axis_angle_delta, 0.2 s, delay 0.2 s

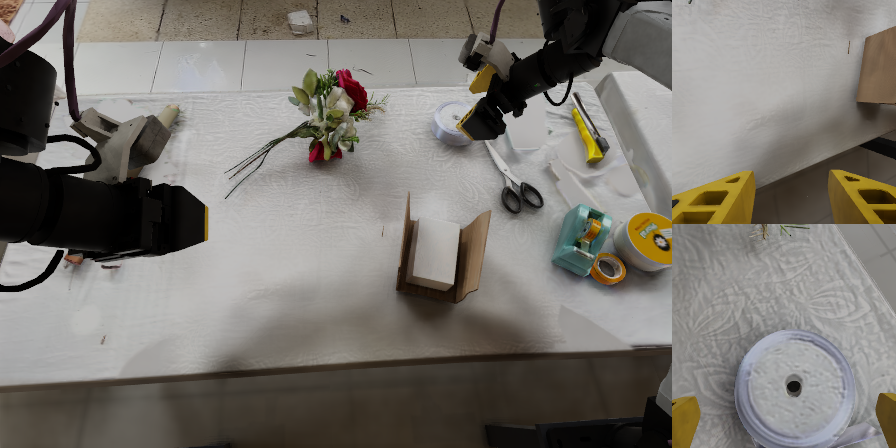R 526 -194 66, 24 52 -82, 90 -44 -1, 93. L 248 215 193, 22 -49 -84, -11 -87 48, 38. Camera 71 76 556, 44 -5 -90, -6 -100 3

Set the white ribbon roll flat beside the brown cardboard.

right position: 0.6 0.5 -3.1; rotation: -0.12 -0.84 -0.52 0.4; gripper: 9.4
left position: 0.0 0.0 0.0; rotation: 0.07 -0.91 -0.40 0.1; gripper: 3.9
